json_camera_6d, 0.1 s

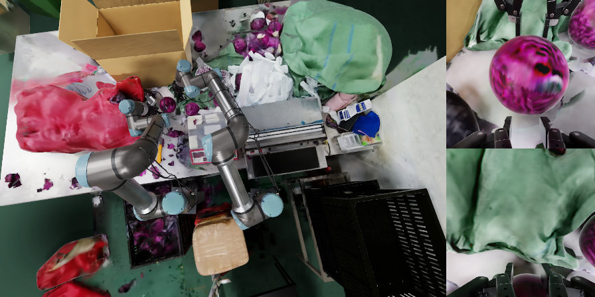R -311 -341 1246, -34 34 88, 57 81 -9, 40. L -431 -251 1229, 21 -12 97, 67 74 -6, 40. Camera 1198, -1 -22 -98
{"right": {"position": [-0.311, -0.341, 1.246], "rotation": [0.746, -0.473, 0.468, 0.574, 0.814, -0.091], "gripper": 0.040}, "left": {"position": [-0.431, -0.251, 1.229], "rotation": [0.714, -0.660, -0.232, 0.668, 0.742, -0.056], "gripper": 0.040}}

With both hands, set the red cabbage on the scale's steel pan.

{"right": {"position": [-0.317, -0.331, 1.262], "rotation": [0.747, -0.472, 0.469, 0.574, 0.813, -0.095], "gripper": 0.040}, "left": {"position": [-0.424, -0.251, 1.243], "rotation": [0.716, -0.660, -0.230, 0.666, 0.743, -0.058], "gripper": 0.040}}
